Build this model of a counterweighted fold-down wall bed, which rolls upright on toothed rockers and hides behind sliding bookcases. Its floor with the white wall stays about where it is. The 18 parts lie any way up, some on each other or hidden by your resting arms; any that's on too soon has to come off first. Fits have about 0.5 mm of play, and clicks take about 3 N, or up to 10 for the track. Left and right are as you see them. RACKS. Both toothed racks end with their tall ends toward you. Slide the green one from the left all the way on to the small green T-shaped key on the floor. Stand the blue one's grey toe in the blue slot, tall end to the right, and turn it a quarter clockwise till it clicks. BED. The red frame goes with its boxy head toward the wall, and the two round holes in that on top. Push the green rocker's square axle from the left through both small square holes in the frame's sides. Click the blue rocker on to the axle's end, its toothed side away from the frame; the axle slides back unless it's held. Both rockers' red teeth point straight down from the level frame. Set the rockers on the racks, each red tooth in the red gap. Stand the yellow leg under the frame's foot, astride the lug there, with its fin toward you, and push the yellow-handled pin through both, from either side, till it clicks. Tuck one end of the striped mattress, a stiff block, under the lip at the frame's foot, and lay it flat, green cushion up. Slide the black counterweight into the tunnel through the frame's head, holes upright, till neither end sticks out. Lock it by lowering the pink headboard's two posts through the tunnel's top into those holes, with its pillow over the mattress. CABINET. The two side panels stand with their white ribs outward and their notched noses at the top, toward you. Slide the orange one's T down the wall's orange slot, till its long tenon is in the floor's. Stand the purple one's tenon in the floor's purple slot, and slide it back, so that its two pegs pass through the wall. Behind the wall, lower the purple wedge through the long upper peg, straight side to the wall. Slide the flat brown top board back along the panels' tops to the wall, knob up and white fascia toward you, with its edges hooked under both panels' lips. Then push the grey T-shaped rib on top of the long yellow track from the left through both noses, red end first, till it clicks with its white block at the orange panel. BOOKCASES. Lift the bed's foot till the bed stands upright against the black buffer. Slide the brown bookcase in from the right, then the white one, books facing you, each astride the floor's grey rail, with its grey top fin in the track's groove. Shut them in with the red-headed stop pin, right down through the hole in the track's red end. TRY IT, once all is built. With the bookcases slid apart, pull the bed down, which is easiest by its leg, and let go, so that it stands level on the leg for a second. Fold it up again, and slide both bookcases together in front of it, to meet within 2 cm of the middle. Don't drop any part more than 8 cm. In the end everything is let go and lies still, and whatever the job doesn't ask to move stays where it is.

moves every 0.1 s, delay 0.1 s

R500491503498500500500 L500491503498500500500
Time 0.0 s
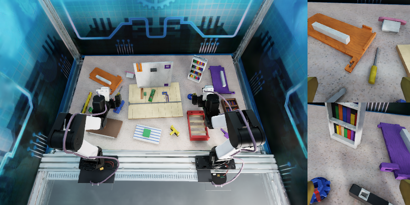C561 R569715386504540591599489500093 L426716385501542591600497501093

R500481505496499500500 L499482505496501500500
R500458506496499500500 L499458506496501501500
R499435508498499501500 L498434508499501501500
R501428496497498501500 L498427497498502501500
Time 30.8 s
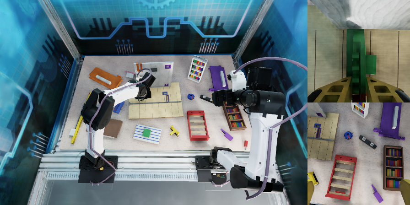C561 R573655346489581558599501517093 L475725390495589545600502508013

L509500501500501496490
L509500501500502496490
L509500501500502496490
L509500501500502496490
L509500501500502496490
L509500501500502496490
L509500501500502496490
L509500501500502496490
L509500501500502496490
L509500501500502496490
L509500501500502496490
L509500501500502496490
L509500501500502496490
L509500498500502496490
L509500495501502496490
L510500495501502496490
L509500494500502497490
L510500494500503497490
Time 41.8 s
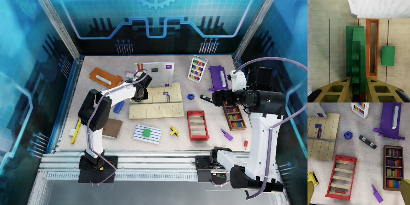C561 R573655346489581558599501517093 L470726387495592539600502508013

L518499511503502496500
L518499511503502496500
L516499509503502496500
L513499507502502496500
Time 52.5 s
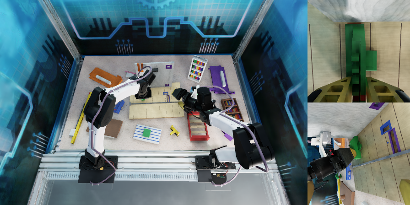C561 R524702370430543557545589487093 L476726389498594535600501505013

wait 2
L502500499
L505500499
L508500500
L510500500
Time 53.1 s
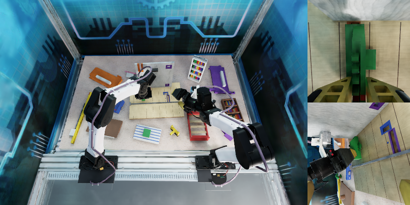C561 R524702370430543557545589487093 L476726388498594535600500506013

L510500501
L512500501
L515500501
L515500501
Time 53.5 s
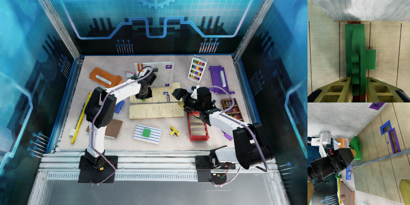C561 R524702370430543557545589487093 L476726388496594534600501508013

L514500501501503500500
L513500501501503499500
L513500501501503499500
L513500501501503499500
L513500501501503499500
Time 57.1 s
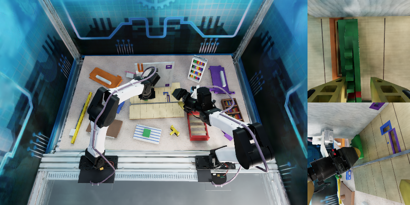C561 R524702370430543557545589487093 L481727387499594534600500505023

hold
hold
hold
hold
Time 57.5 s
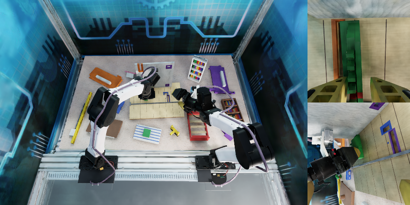C561 R524702370430543557545589487093 L481727388498594534600500505023

hold
R511497505503500493500 L499494496500500501500
R523494509507500487500 L499488492499499502500
R536486512511498479500 L499479488
R545473516516497474500 L499471485
R551464511518493469500 L501462486
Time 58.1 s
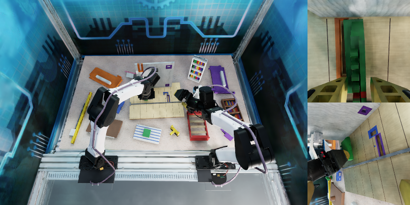C561 R530704371436551558555583488093 L480727387495594533600503506023

R554466502516491466500 L504453487
R558470487512488462500 L506446485503501497515
R560471475509485459500 L506445482503501497515
R557470462506482459500 L500443470501503499540
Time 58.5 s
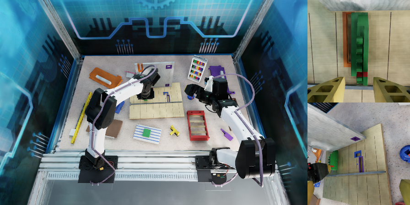C561 R548692374450559564578563503093 L479720384494595532600504506034

R554470453504480460500 L495442461499505501536
R544474442501479463500 L475455458492511505520
R537476436498478465500 L455471458485515509500
R527478431496477469500 L439490454477521512500
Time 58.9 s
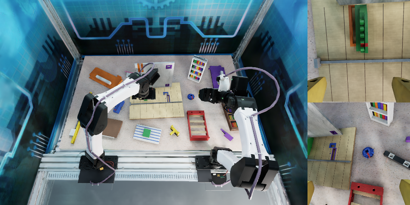C561 R565682363466570563594529518093 L477708376495595531600505501073

R521478429495476471500 L430503448470524512500
R512483439495480478500 L430506450463527507500
R504487450495484485500 L434503456460529501500
R499494467495489491500 L447505487464523495500
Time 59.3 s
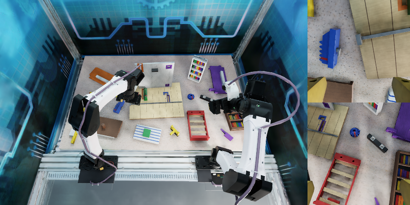C561 R573675347476579557594505534093 L454710367485599508597517481073

R498496479497493495500 L460512513469516492500
R498496488499496498500 L480515521477511491500
R499494492500497499500 L491512513483507491500
R499493494 L500499494488505493500
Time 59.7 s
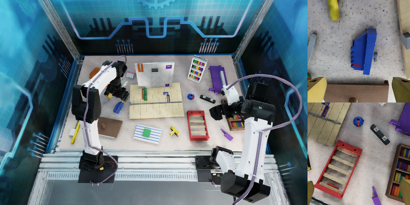C561 R573675342476582552592502540093 L437717376486598486595509469073

R499492495 L508491489491504493500
R499493496 L509490486492503494500
R499495497 L509491486492502495500
R498497498 L509492487493502495500
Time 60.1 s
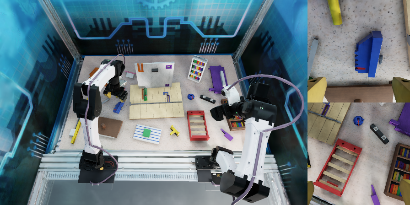C561 R573674340477582552591500541093 L435718377487598483594506466073

R497498500 L509493487493501495500
R498498501 L507495488494501496500
R498499501 L505496490495500498500
R498499501 L503498493496500499500
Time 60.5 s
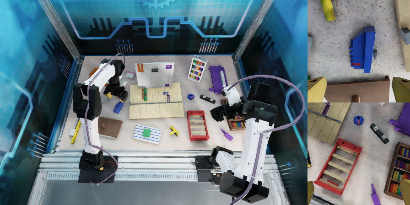C561 R573673340476582552591500541093 L437716375491597479594502465073

L502499497
L501501498
hold
hold
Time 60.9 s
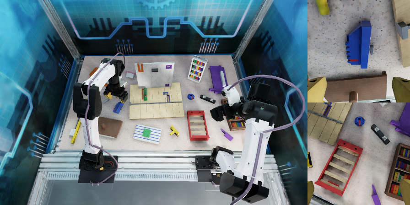C561 R573673340476582552591501541093 L437715374492597477594500465073

hold
L502514504501501501488
L504526508502502501488
L503526508502502501494
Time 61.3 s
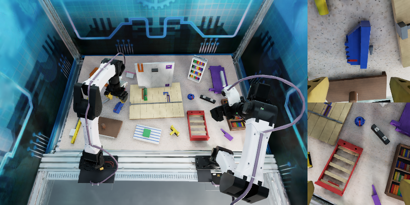C561 R573673340476582552591501542093 L438716373491597476594500465065

L500530507
L498527506503500501500
L497526505503500501500
L497523505503500501500
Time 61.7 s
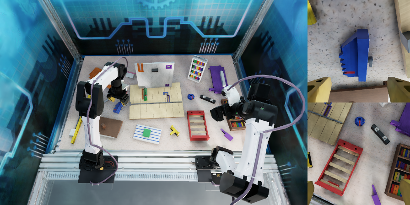C561 R573673340476582552591501542093 L439724373491596474593499464062

L497520504504500501500
L496517504504500501500
L495516503503499501500
L496513504503499501500
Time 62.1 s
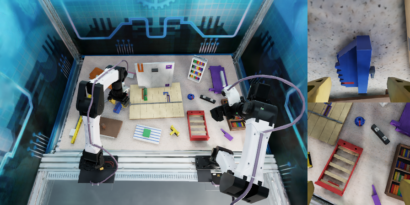C561 R573673340476582552591501542093 L438728372491596474593499464062

L495513503503499501500
L495514502
L495515500
L495512502
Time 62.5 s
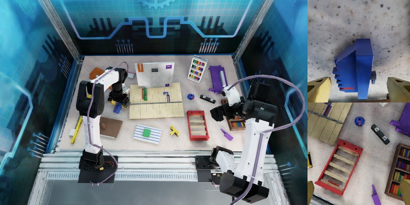C561 R573673340476582552591501542093 L438731371491596474593499464062

L495508504
L496506505503499501500
L496505505
L496505505
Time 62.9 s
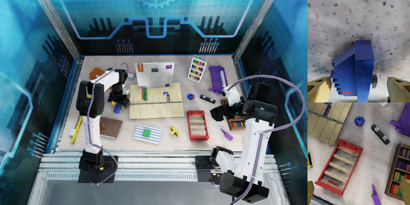C561 R573673340476582552591501542093 L438732371491596474593499464062

L496505505
L496505504
L497504502
L497503501
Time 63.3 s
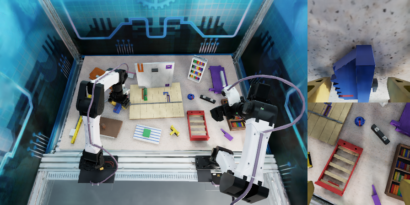C561 R573673340476582552591501542093 L438733372491597475593499464062

L497501501
L497500500
L497500500
L497500499
